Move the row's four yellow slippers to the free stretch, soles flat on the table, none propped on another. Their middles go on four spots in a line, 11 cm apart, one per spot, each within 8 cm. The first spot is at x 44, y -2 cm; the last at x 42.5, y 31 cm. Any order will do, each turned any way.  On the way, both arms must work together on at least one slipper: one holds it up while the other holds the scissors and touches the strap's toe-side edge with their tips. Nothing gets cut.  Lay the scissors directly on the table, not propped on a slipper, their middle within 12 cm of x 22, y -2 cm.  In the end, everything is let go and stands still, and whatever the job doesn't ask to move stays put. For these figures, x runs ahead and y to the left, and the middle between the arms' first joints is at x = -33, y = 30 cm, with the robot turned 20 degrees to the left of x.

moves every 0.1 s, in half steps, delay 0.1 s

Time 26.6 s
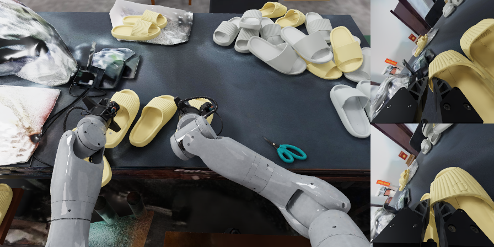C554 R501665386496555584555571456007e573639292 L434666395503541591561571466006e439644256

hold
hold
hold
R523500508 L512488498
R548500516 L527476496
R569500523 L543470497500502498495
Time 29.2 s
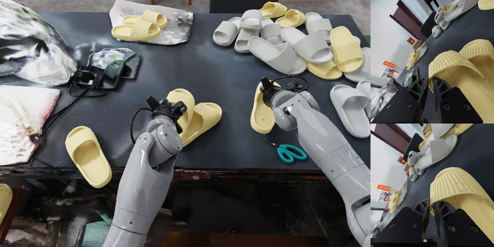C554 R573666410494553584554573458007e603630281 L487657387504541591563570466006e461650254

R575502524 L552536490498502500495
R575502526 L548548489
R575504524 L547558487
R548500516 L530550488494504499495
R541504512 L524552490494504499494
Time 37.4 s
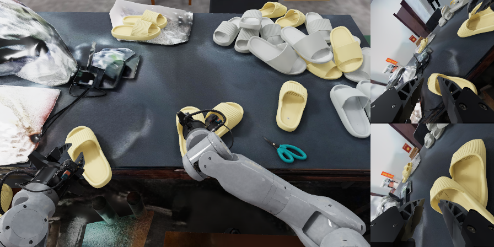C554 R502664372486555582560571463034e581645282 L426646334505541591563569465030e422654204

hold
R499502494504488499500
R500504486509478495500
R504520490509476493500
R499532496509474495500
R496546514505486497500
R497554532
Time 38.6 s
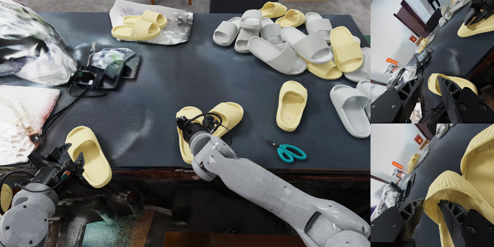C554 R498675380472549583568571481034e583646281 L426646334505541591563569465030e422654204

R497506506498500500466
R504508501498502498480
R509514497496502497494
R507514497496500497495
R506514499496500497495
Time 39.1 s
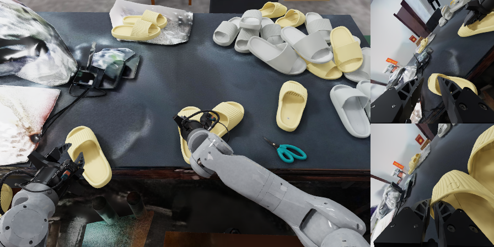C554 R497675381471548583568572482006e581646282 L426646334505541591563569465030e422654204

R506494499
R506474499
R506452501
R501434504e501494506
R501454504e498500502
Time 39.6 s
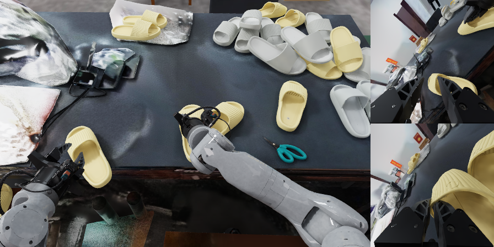C554 R498670381472551581569570480005e581644283 L426646334505541591563569465030e422654204

R497480504
hold
hold
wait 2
R511462508501504504496
R522428514503508507496
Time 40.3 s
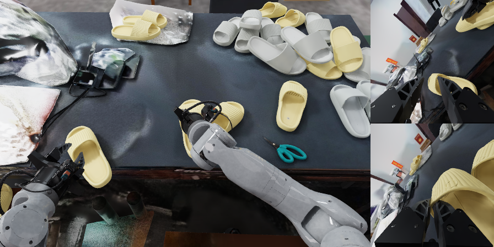C554 R498665381472550582568571481005e581644284 L426646334505541591563569465030e422654204

R533422521507510509496
R542438527505510507496
R554464529503510507496
R560472534505508507496
R565490534503508505496
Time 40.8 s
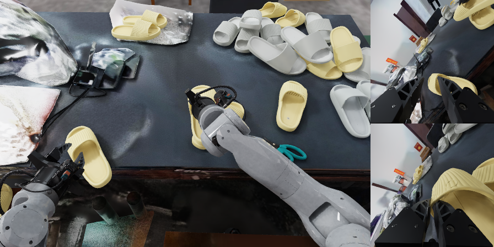C554 R507651387475545586562575478005e585641285 L426646334505541591563569465030e422654204

R567498537501508504496
R567502535501508504496
R567502535501508504496e516502486
R567502535501508504496e514502488
R567502535501508504496
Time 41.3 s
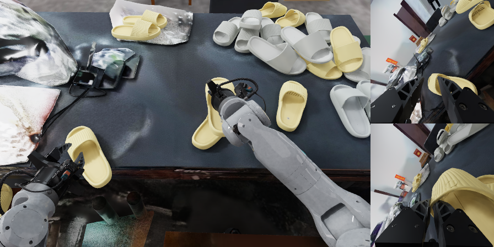C554 R523650396478542588557579476005e590640283 L426646334505541591563569465030e422654204

R567502535501508504496
R569500535501508504496
R567502535501508504496
R567500535501510504496
R567500535501508504496
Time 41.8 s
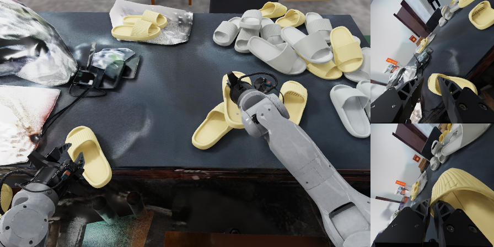C554 R539650404482540590552581474005e594639281 L426646334505541591563569465030e422654204

R567498537503508505496
R569498537503508505496
R567498535501508506496
R569500535501510506496
R567502537503510505496
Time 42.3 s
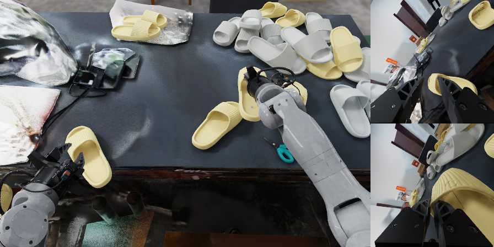C554 R555651413486538592546584472005e595637282 L426646334505541591563569465030e422654204

R562518534503508505496
R558530529503510507496e485508504
R545548523501510508496e478516501
R532558517501508508496
R521562509501508506496
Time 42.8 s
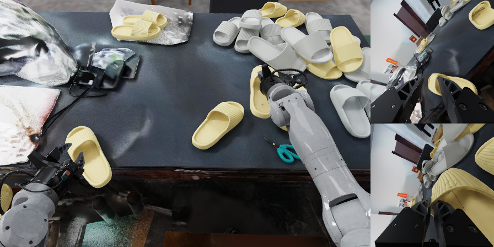C554 R568657420492534594540587471005e592638283 L426646334505541591563569465030e422654204

R514556504501506504496
R508548503500504502496
R506528501
R500518500
R500518502
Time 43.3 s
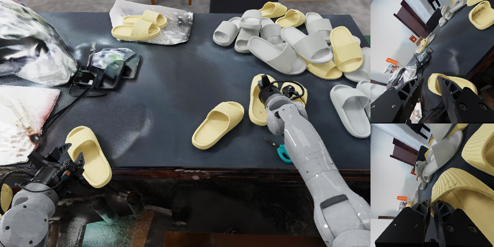C554 R571668422494534594536588470005e589641283 L426646334505541591563569465030e422654204

R500524500
R500518500
R500514502
R498514502502502500496
R498514500
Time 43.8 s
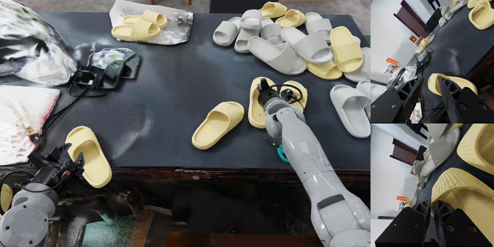C554 R571673422495534594536588470005e588641283 L426646334505541591563569465030e422654204

R498516500
R502512500498500500526
R500504500498500500526
R498500500500500500519
hold
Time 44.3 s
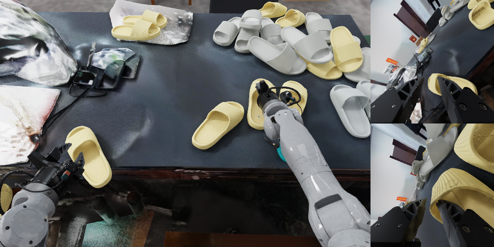C554 R571675422495534594536588470028e587642283 L426646334505541591563569465030e422654204

hold
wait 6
R501492480
R502484460
R506476446
R503472444500500500500
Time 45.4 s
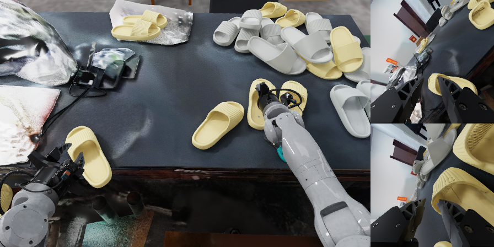C554 R570673417495533594535589470030e590643279 L426646334505541591563569465030e422654204

R485464453497502504500
R473460463495504503500
R461458468495502503500
R456462469495504505500
R453470466495504505500
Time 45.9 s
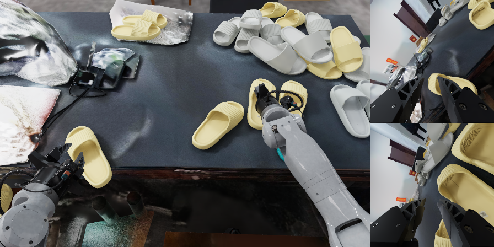C554 R564665406497537593532588466030e596645272 L426646334505541591563569465030e422654204

R447478465495502505500
R443490463495502503500
R443496463495504503500e475520494
R441500463493504505500e473522494
R441500463493504507500
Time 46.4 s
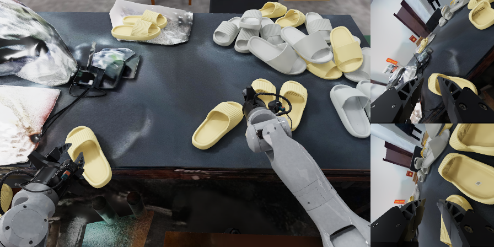C554 R551661396499542591527587460030e593647271 L426646334505541591563569465030e422654204

R443498465495502505500
R443500465495502505500
R448504468495502503500
R454504473497502504500
R463504478497502504500
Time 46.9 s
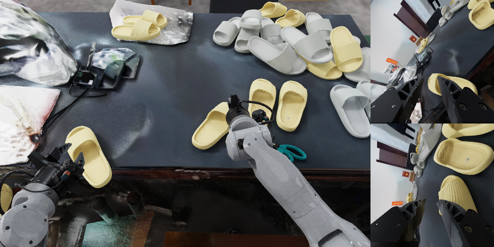C554 R538663387500547588522586454030e588651270 L426646334505541591563569465030e422654204

R479502489
R485502492
R485502490498502502500
R481506489
R485502494
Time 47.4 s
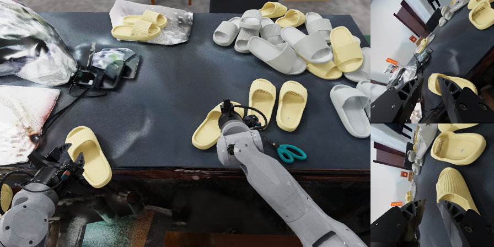C554 R533664384501549587519586452030e585652270 L426646334505541591563569465030e422654204

R487502492
R489502492500502502500
R489504492
R489504492
R495502495
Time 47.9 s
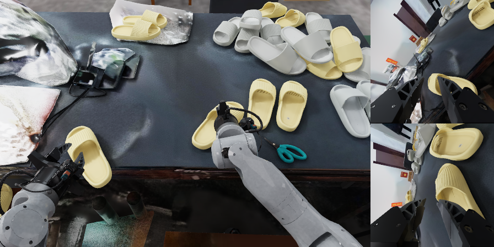C554 R530665382501549587518586452030e583653270 L426646334505541591563569465030e422654204

hold
hold
hold
R501514516
R501530531
R502540539498502500500
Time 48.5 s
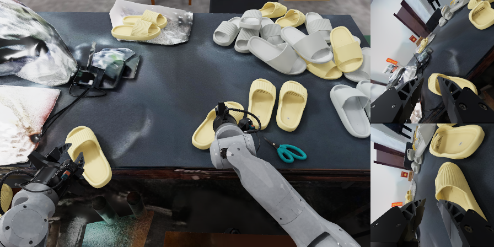C554 R529667383501548588518586452030e582653270 L426646334505541591563569465030e422654204

R501540543
R499532542
R500528540
R500522536
R501520533
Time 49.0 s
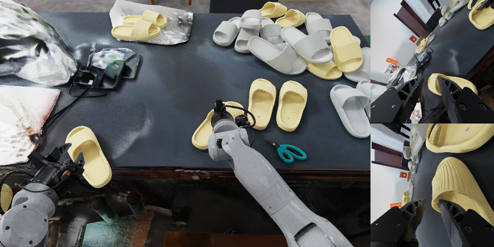C554 R529675393501549587518586452030e577653274 L426646334505541591563569465030e422654204

R501510520498500500470
R501502508498500500470
R500498502500500500484
R500500502500500500495
hold
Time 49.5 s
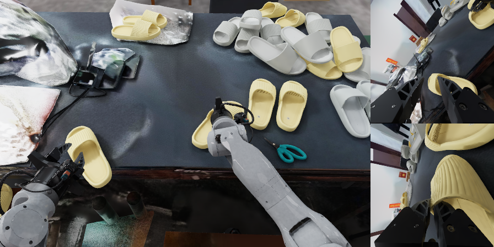C554 R530677397502550587518585451005e574653276 L426646334505541591563569465030e422654204

hold
R500478500
R500458500
R501438504
R503434505
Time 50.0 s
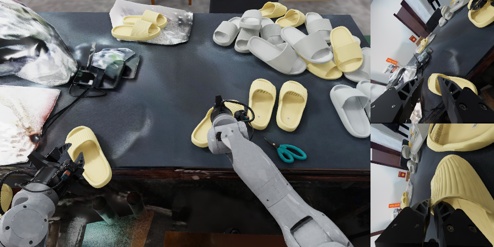C554 R529673396501551586518585450005e575652277 L426646334505541591563569465030e422654204

R503456505e497496506
R504480503e496502499
hold
hold
hold
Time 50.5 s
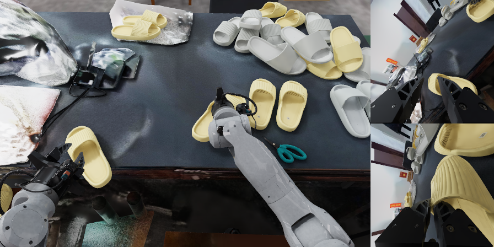C554 R529666397501550587518585451005e575651279 L426646334505541591563569465030e422654204

hold
R509498520500490500496
R517500537500478500496
R532500552500474498496
R536502558500472498496
R535506560500472498496
R536508558498472498496
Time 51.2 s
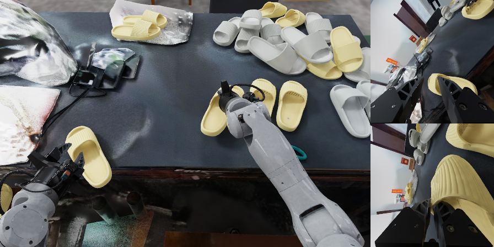C554 R532667407481550585530585457005e579646282 L426646334505541591563569465030e422654204

R525504534498486498496
R524508530500490498496
R514518528500482500496
R522522530498484500496
R515510519500492500496
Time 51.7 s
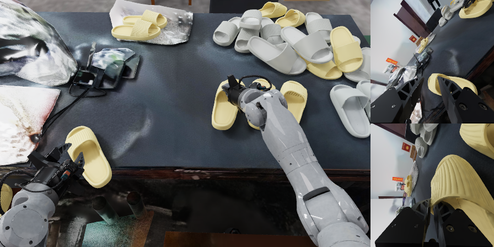C554 R536670415466550579538585463005e580640288 L426646334505541591563569465030e422654204

R509512509
R503516505
R504520503498498498496
R500516502
R501514504
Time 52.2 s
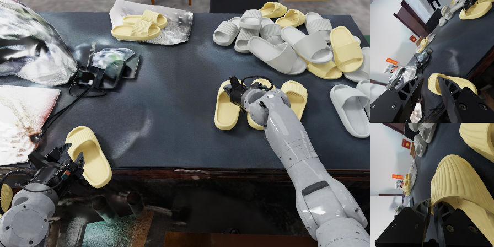C554 R538674417464551578539584463005e580638290 L426646334505541591563569465030e422654204

R500516502
R500516502500498500496
R498512502
R500506500500498500526
R498500500500498500526
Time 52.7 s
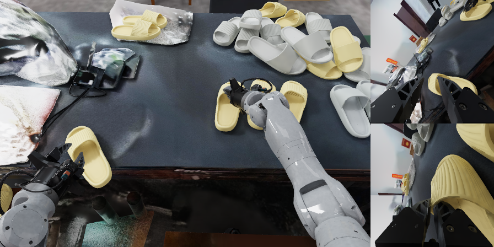C554 R538677418463550578539585464008e579638291 L426646334505541591563569465030e422654204

R500500500500500500519
hold
hold
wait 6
R511488481 L494498499
R520476465 L488498498
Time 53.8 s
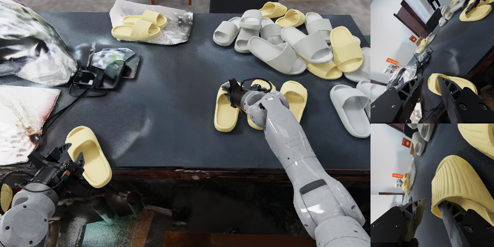C554 R537676417463551578539585464030e579638290 L426646334505541591563569465030e422653203

R513466453500498498500 L486498498
R500464447502496498500 L486500498
R471470455504492499500 L486500498
R451484462503490496500 L484498498
R436488466502490498500 L486498496
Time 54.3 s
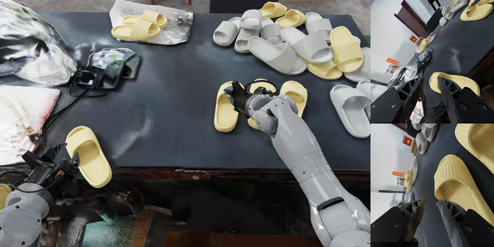C554 R536669406461551577542584466030e588642282 L423645334505541591563569465030e421653203

R432488467504490499500 L486498496
R433492465505488497500 L486500498
R433492465503488496500 L484500498
R432492467502490498500 L482498497
R430490467504490499500 L483496495
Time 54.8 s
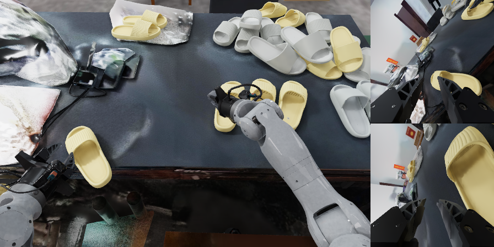C554 R521667398456550575547584472030e586644281 L420644333505541591563569465030e420652203

R433494465505488497500 L483498495
R433494465503488496500 L484498498
R432496467502490498500e472516496 L484500498
R430494469504488499500e470516495 L482498497
R431496465502488498500 L483496495
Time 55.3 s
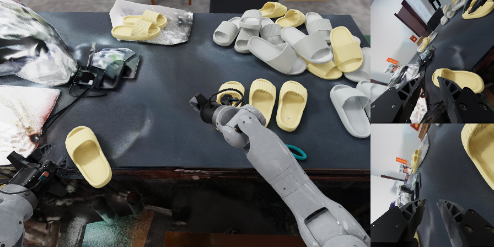C554 R505666390451549572552583478030e582647280 L416643333505541591563569465030e419651202

R435496466502490498500 L483496495
R432494467504490499500 L484498498
R432494467504488499500 L482498497
R430494467504488499500 L484496496
R432494467505490497500 L482496497
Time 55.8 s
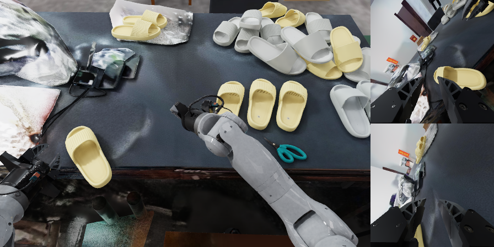C554 R489666382445549568555582485030e576649280 L412642332505541591563569465030e418651202

R430494467504490499500 L482498497
R430494467504488499500 L482496497
R432494467502488498500 L484494498
R432496467503490496500 L484496498
R432496467505490497500 L482496497
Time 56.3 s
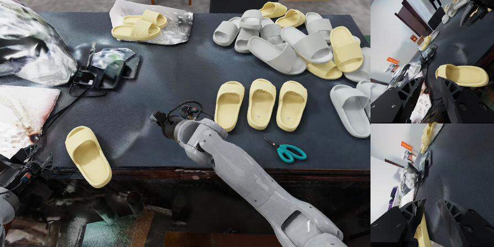C554 R472666373441549564558581492030e569650281 L408641331505541591563569465030e417650202

R432496467504488499500 L483496495
R434496470502490498500 L483496495
R434496468503490496500e456504497 L484496498
R432494467504488499500e456504497 L484498498
R432496467502488498500 L484496498
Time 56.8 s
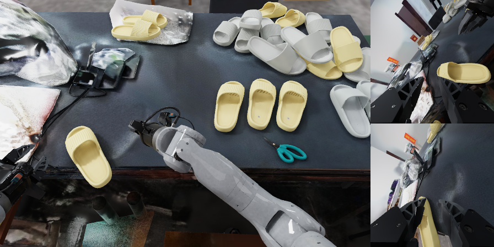C554 R456666365437549560561579500030e560651282 L405641330505541591563569465030e416649201

R434498468503490496500 L482494497
R432496467504490499500 L482494497
R432496467504490499500 L482494497
R434496468503490496500 L483496495
R434494468502488498500 L482496497
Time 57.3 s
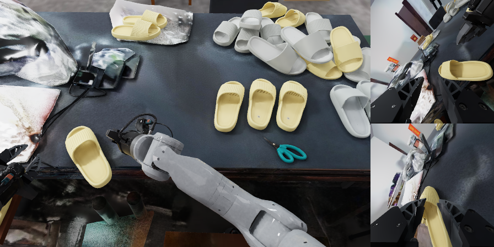C554 R440666357433549555562578507030e551650282 L401640330505541591563569465030e415648201

R434496468504488499500 L484496498
R440496470505490497500 L486496498
R447496474502492498500 L486496498
R457494479502494498500 L488496498
R476496488 L492496499
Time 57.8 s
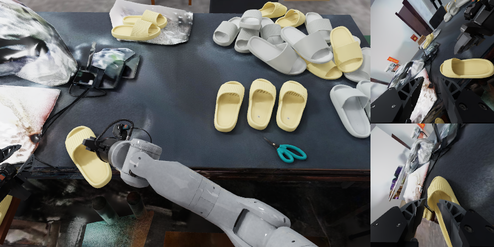C554 R426666350429549551563576514030e542648283 L397639329505541591563569465030e414647201

R479496491502496500500 L494496499
R479498493 L494498497
R478496488502496498500 L494498499
R479494491 L494500499
R483496493e485500494 L496500499
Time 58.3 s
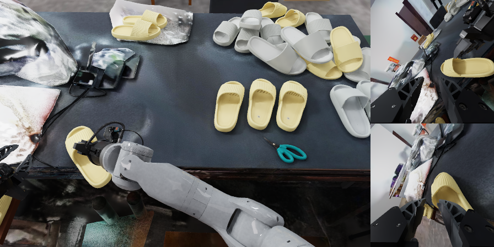C554 R421666347428549549563576516030e538646283 L396638329505541591563569465030e414647201

R485496494502498500500 L496498499
R487498492 L496498499
R487498494500496500500 L496498499
R489498494
R492496497
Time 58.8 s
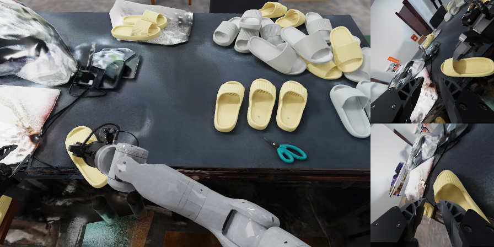C554 R418666346428549548563575518030e536646282 L396638329505541591563569465030e414647201

R494496497
R496496497
R496496499
R496496499
hold
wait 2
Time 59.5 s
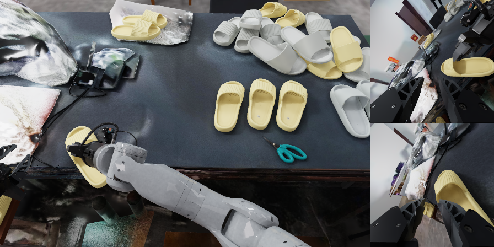C554 R417666345427549548563575518030e535645282 L395638329505541591563569465030e414647201

R489516506
R480532513
R475542518500498498500
R470542522
R470534524
R470526522
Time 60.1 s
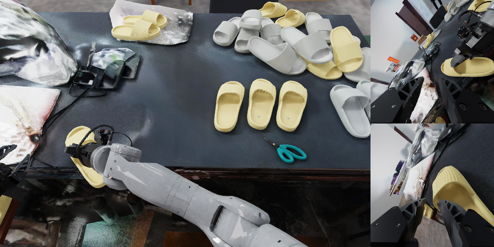C554 R411674349426549547563576519030e529642282 L395638329505541591563569465030e414647201

R473520520
R475518518
R486510512500500498470
R497502506500500498470
R499500504500500500484
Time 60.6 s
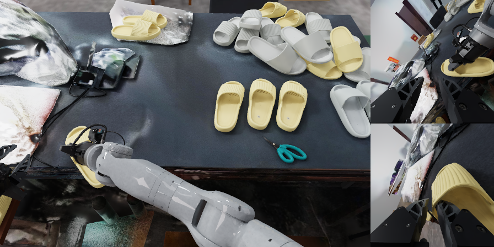C554 R405678353427550547563575519012e520635283 L395638329505541591563569465030e414647201

R500500502500500500494
R500498500502500500494
R500498500502502500494
R502480502
R502460502
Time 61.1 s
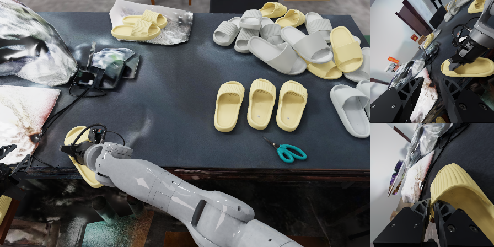C554 R405678353427550547564575519006e520635283 L395638329505541591563569465030e414647201

R500442502
R499436504
R499456504
R499480504
hold
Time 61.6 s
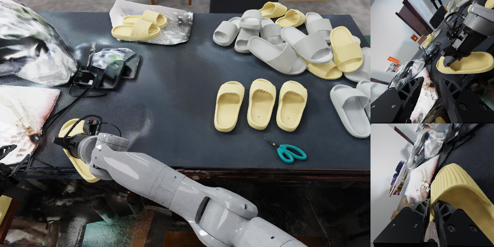C554 R405667353427549547563575520006e522635284 L395638329505541591563569465030e414647201

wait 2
R522500516500506500495
R542500529500510500495
R557502537500514502495
R561500540500516502495
R561502540500516500495
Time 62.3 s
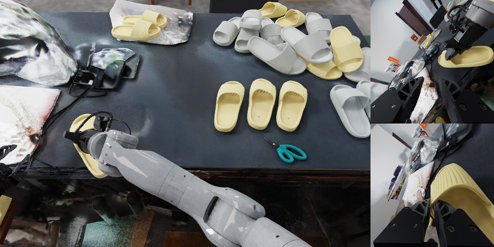C554 R414667359431549553565575515006e527638285 L395638329505541591563569465030e414647201

R561500540500514500495
R561500540500514500495
R562502542500516500495
R561502540500516502495
R561502540500516502495
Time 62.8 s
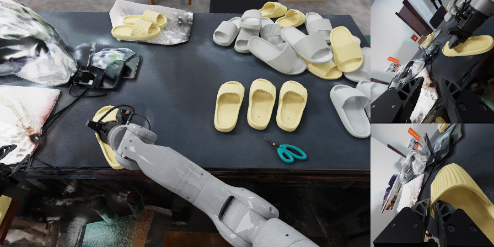C554 R429667369438549561566575506006e535641287 L395638329505541591563569465030e414647201

R563502540500516500495
R561500540500516500495
R563500540500516500495
R563500540500516500495
R562500542502516500495
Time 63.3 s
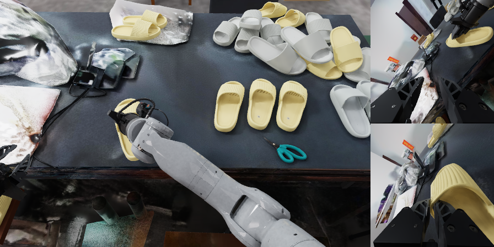C554 R445667379447550569566575496006e542643287 L395638329505541591563569465030e414647201

R563500540502514500495
R563502540500516500495
R562502542500516500495e510506498
R561500540500516500495e509506497
R563504540500516500495
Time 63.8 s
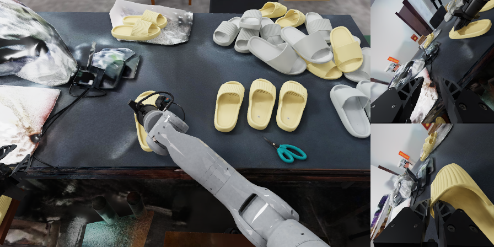C554 R460667389457549576565575488006e546644288 L395638329505541591563569465030e414647201

R565504540500516500495
R567504541500516500495
R565502540500516498495
R564502542500516498495
R564498544500516500495
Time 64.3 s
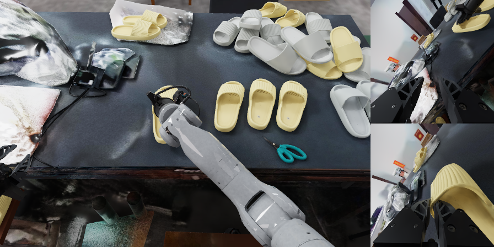C554 R475668399468549581563575479006e550644289 L395638329505541591563569465030e414647201

R564498542502516500495
R564500542502516500495
R565506540500516500495
R564506542500516500495
R562508542500516498495
